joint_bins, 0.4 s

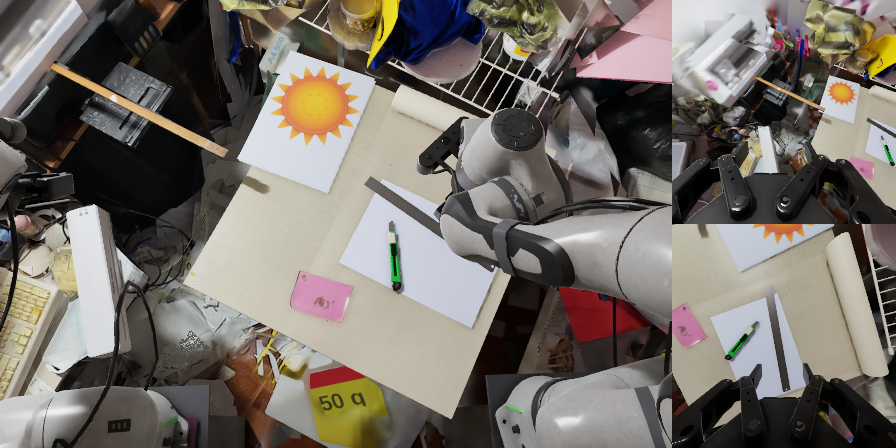R joints 18 -11 4 -155 1 149 -22, 390 -231 154, 8 3 -100, 67 -74 3, 67. L joints 4 -65 6 -161 2 126 8, 350 440 417, 50 0 -86, -2 -100 -1, 88. Camera 3 14 1207, 32 -1 -95, -3 -100 0

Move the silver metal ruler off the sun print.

128 146 130 135 126 132 120 174 128 128 128 128 128 128 128 255
